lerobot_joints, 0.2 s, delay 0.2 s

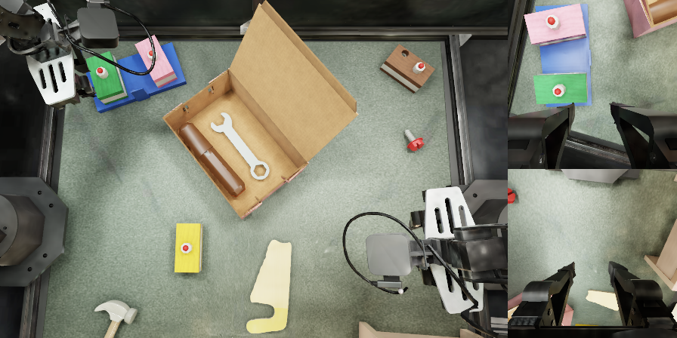R joints 6 -24 38 -2 77 3, -18 -247 166, 1 1 -100, -99 -10 -1, 43. L joints 56 -12 30 -3 65 41, 254 295 145, 6 -13 -99, -95 -31 -1, 36. Camera -1 2 712, 18 1 -98, 1 -100 0
{"right_j1.pos": 5.6, "right_j2.pos": -24.1, "right_j3.pos": 37.7, "right_j4.pos": -2.0, "right_j5.pos": 76.6, "right_j6.pos": 2.7, "right_grip.pos": 74, "left_j1.pos": 56.0, "left_j2.pos": -11.7, "left_j3.pos": 30.1, "left_j4.pos": -3.4, "left_j5.pos": 64.6, "left_j6.pos": 41.2, "left_grip.pos": 62}

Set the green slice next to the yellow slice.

{"right_j1.pos": 5.6, "right_j2.pos": -24.1, "right_j3.pos": 37.7, "right_j4.pos": -2.0, "right_j5.pos": 76.6, "right_j6.pos": 2.7, "right_grip.pos": 72, "left_j1.pos": 65.7, "left_j2.pos": -8.9, "left_j3.pos": 33.9, "left_j4.pos": -13.7, "left_j5.pos": 53.8, "left_j6.pos": 55.1, "left_grip.pos": 61}
